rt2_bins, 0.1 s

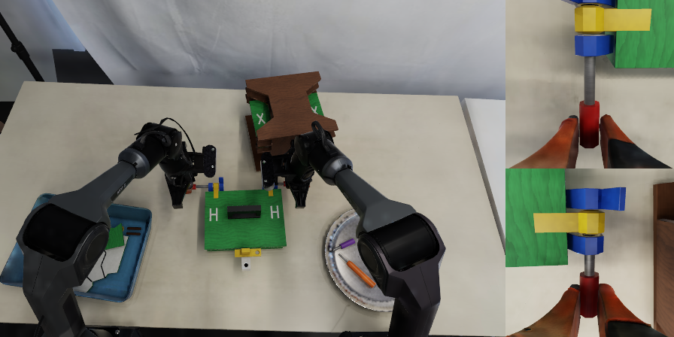R 385 -115 84, 11 7 -99, 99 7 12, 12. L 366 145 82, 1 -7 -100, -100 -7 -1, 13. Camera 7 -12 878, 46 -1 -89, 3 -100 2

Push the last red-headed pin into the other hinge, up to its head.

0 128 132 128 128 128 128 255 128 128 128 128 128 128 255
